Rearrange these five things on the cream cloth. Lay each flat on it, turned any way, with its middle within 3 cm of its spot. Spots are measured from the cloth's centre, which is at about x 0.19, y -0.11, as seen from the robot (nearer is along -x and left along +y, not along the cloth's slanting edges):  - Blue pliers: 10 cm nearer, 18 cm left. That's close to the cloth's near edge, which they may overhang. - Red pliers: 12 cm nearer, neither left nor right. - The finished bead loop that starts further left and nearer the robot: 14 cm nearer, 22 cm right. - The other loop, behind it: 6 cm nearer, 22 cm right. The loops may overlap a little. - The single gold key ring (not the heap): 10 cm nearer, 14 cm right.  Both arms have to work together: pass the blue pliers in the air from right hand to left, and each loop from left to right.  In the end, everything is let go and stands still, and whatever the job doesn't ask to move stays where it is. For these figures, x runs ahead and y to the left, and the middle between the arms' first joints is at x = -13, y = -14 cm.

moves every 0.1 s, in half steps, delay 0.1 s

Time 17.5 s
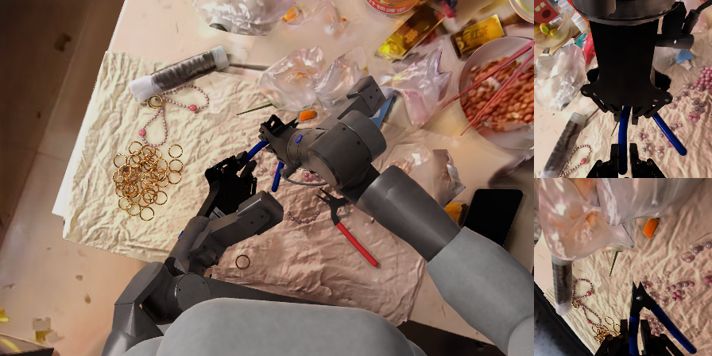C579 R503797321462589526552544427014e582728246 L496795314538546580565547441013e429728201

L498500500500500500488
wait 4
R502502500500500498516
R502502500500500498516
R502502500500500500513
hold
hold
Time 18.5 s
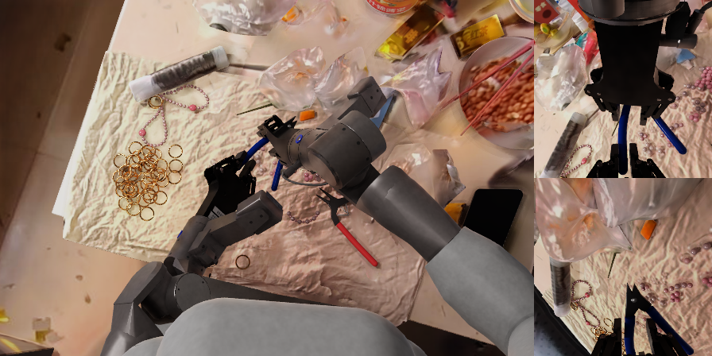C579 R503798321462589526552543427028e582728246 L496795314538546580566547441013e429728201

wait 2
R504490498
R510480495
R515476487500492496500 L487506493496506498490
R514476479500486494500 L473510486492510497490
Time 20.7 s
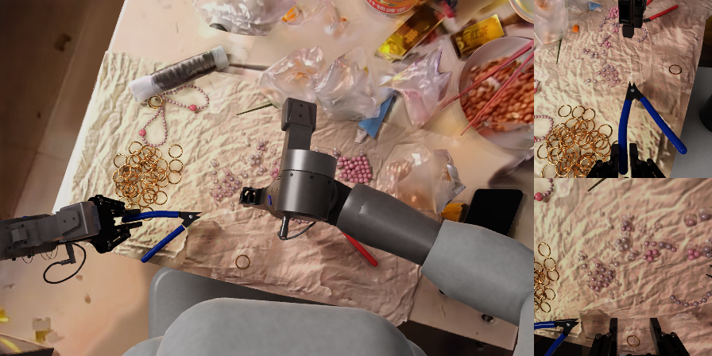C579 R500803295477597505596523482037e584724255 L451808291579558520519507402013e396714218

R485520459501466488500 L445530482488518497490
R483522455501464486500 L467532494492510499490
R483520457501462486500 L486532507
R483520459501462486500e468494526 L500524502
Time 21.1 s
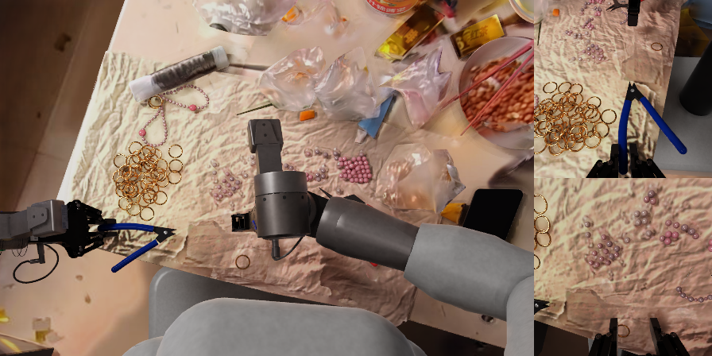C579 R498808287486599501599514506037e580724258 L441813288581557508510500400013e399717227

R485518465503468488500e470494526 L502516500
R490510477503478492500 L502510502
R493508482502482494500 L502504500500500500514
R493508484502482494500 L502500500500500500513e493494509
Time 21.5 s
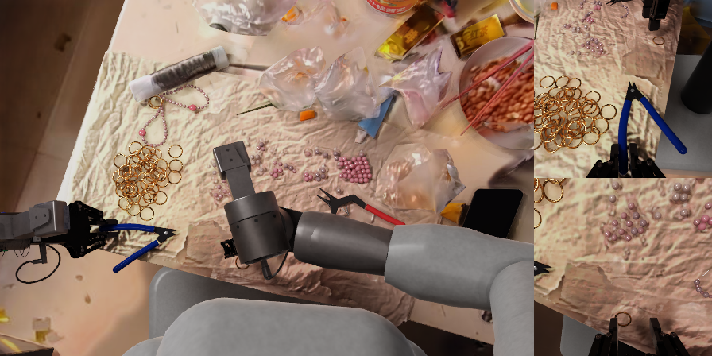C579 R496811280493600500596507526037e575724261 L441816288581557508510500401013e401719230

R493508484502484494500 L502500500500500500511e493494509
R493506486502488494500 L498502496
R493506488502488496500e484490521
R494502494502492498500e490486525
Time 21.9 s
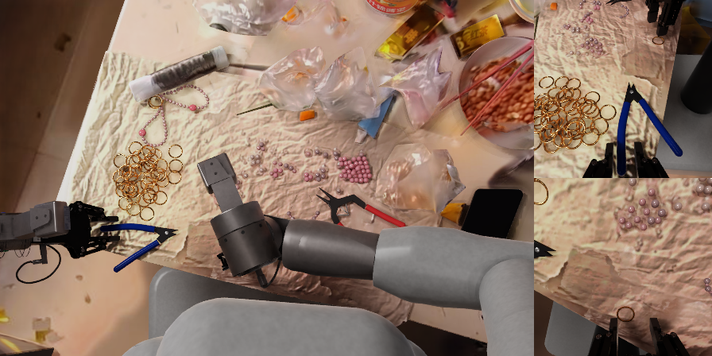C579 R494813275497600499593503537037e571723263 L441816288581557508510500400024e400718230

R496502500502494496500
R496504494502492496500
R493504488500490498500
R496502494500494498500
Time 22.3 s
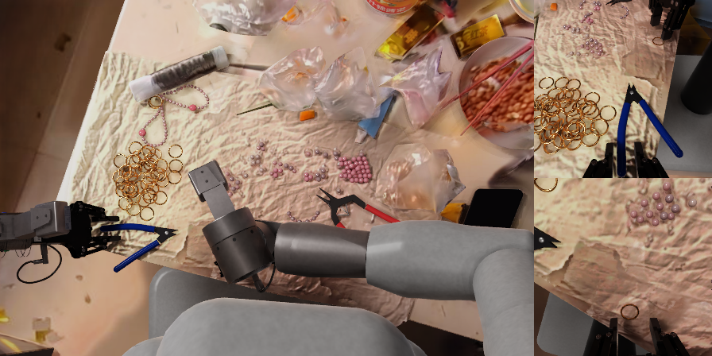C579 R494813274500600500591500541037e569722265 L442816288582557508510500400024e400718230

Re495494510
Re497494510
R498500504
hold
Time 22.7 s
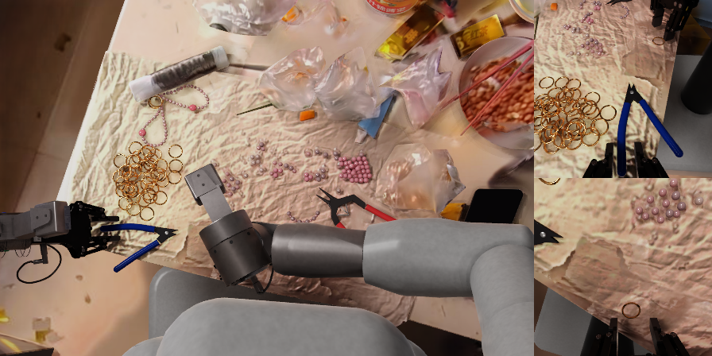C579 R494814274501600500590500543037e568722266 L442816288581557508510500400024e400718230

hold
hold
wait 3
R500504500
R500510500
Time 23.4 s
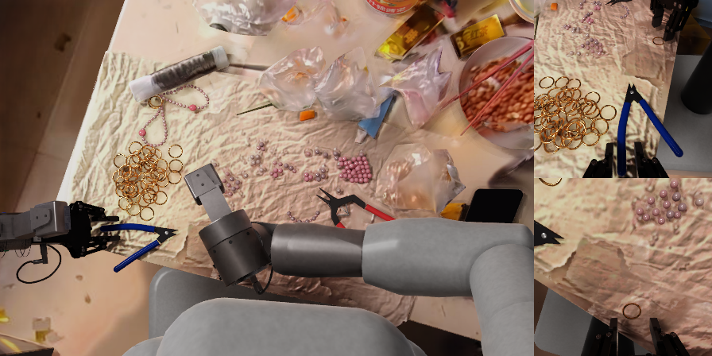C579 R494814274500600500590500543037e568722266 L442816288581557508510500401024e400718230

R502514500
R502516498
R502510498
R500510498e495492512
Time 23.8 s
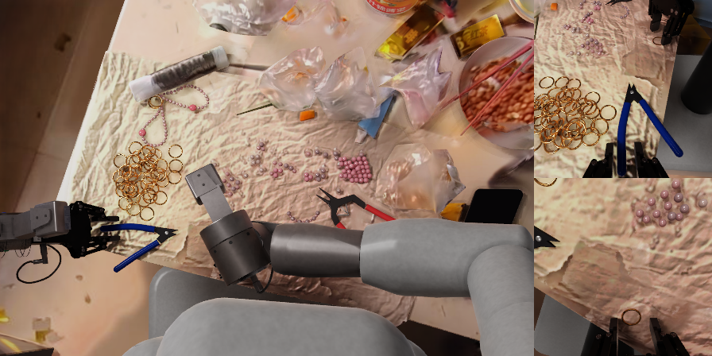C579 R494816274500600500590500543037e567722266 L442816288581557508510500401024e400718230

R500512498e493492513
R502508502
R502506500
R500504500
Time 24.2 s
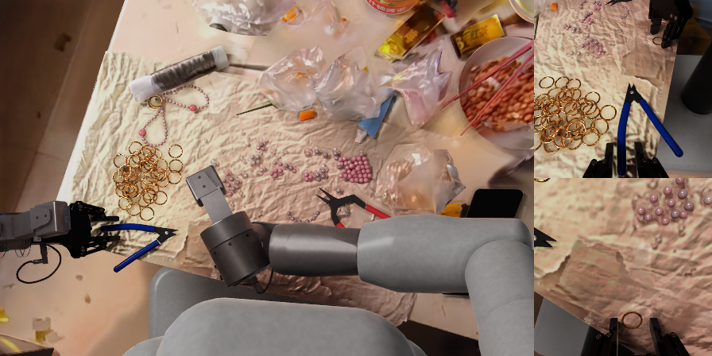C579 R494818274500600500590500543037e567721268 L442816288581557508510500401024e400718230

R500504500
R500504498
R500504498
R500506498e497494510
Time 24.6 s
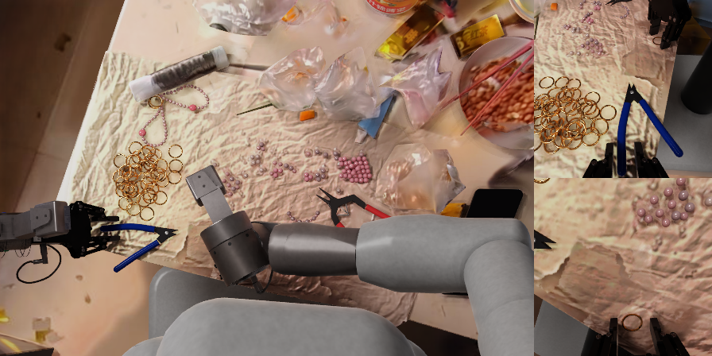C579 R494819274500600500590500543037e566721268 L442816288581557508510500401024e400718230

R500500500
R500500500
hold
hold
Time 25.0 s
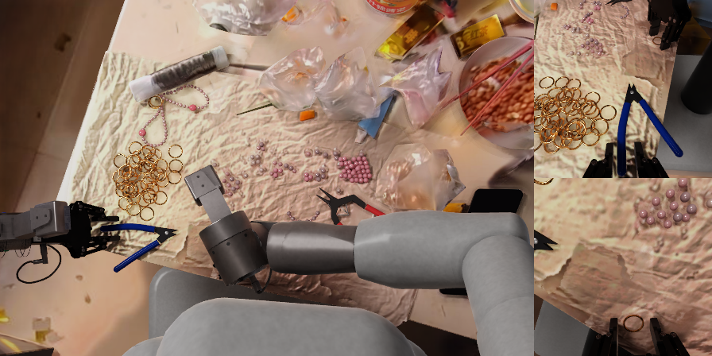C579 R493819274500600500590500543037e566720269 L442816288581557508510500401024e400718230

R502502498500500500494
R502504498500500500494
R502504498500500500488
R502502500500500500488
R502502498500500500488
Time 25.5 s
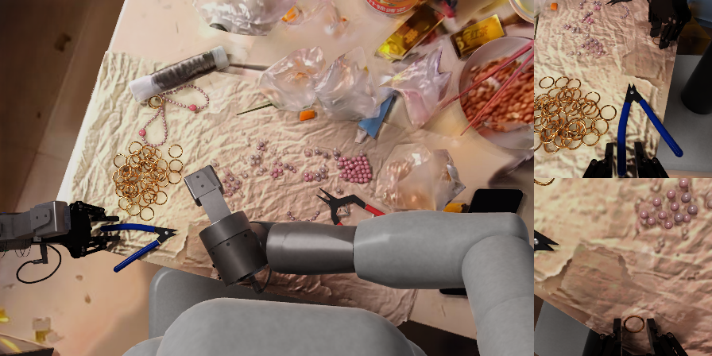C579 R493819274500600500590500543023e565720269 L442816288581557508510500401024e400718230

R502502498500500500488
R502502498500500500488
R502502498500500500494
R502500498500500500494
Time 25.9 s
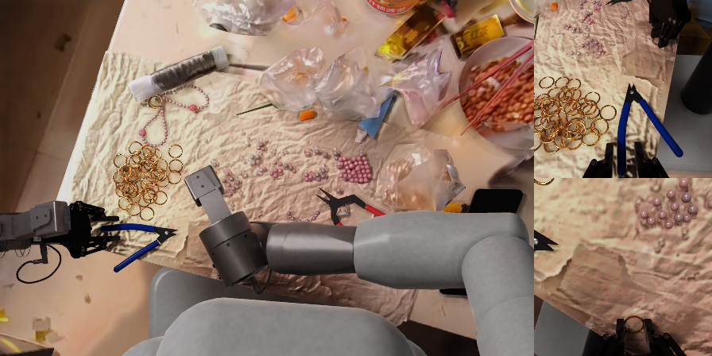C579 R493819274500600500590500543022e566720269 L442816288581557508510500401024e400718230

R502492498498500500494
R502482500500500500504
R500468504
R498462504
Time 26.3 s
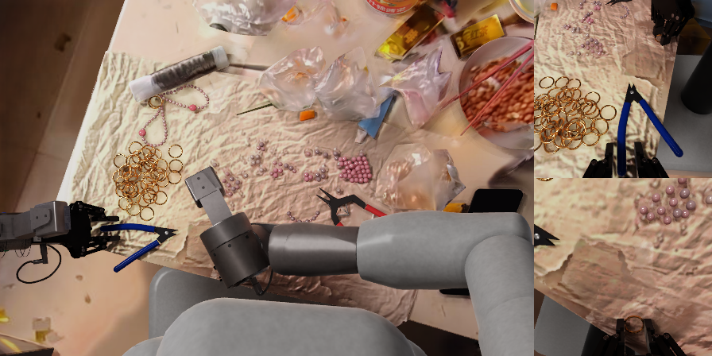C579 R494817274500600500590500543022e567720269 L442816288581557508510500401024e400718230

R496476506
R498490506
R500498504
R500498504
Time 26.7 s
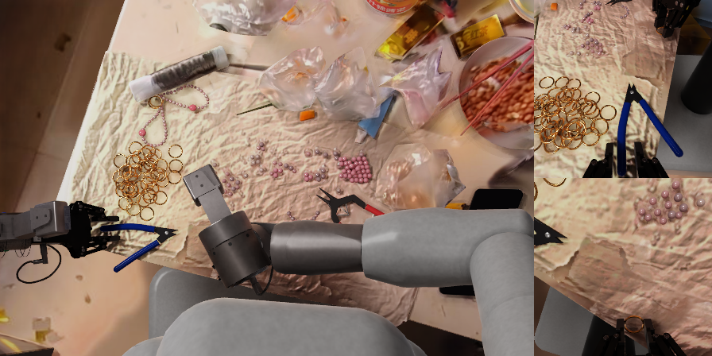C579 R493813274500600500590500543022e568719270 L442816288581557508510500401024e400718230

R500498504
R500498504
R500498504
hold
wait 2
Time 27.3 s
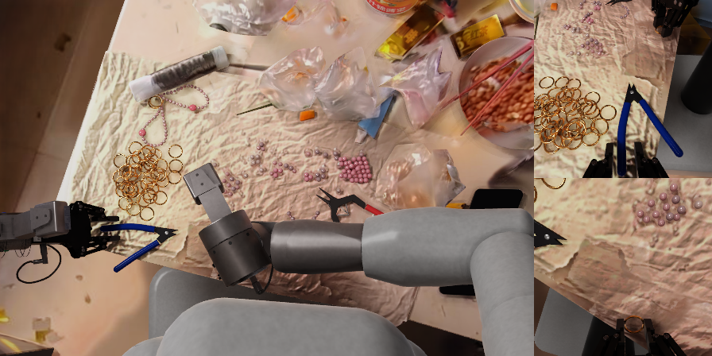C579 R493813274500600500590500543022e569719270 L442816288581557508510500401024e400718230

R518500503500496500500
R536500505500492500500
R559500510500488498500
R569500511500484498500
R575500514500484498500
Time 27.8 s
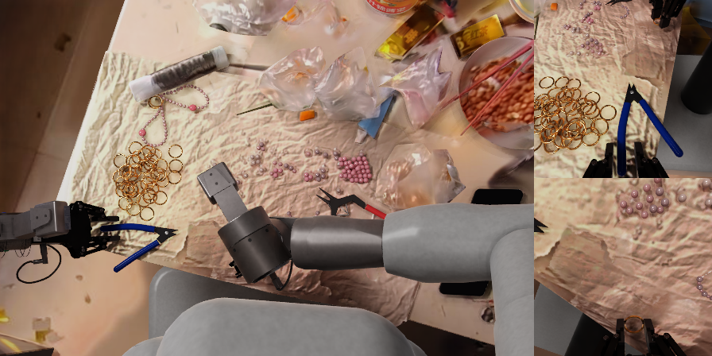C579 R503813276500600500587500550022e576716271 L442816288581557508510500401024e400718230

R547500509500490500500
R547500511500490500500
R559498508500484500500
R573500515502486498500
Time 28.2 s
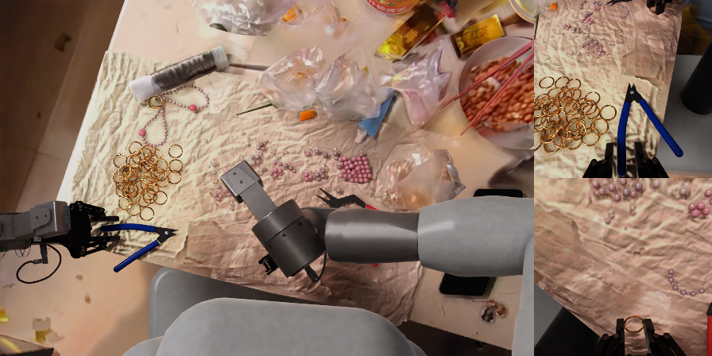C579 R512813277499600500582501557022e584713272 L442816288581557508510500401024e400718230

R551500508500490498500
R542504505500490498500
R536506505500490500500
R538508505500492498500
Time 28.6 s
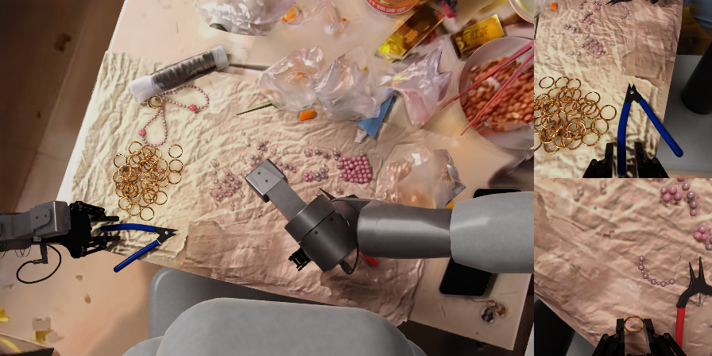C579 R523813279500600500578500563022e592709272 L442816288581557508510500401024e400718230

R530506504500494500500
R518502501
R510508499
R504514500
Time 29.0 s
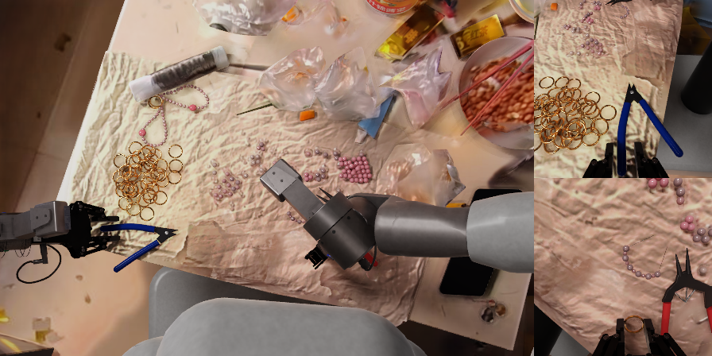C579 R528814280500600500576500565022e595707272 L442816288581557508510500401024e400718230

R504516498
R500516496
R498510496
R498510496
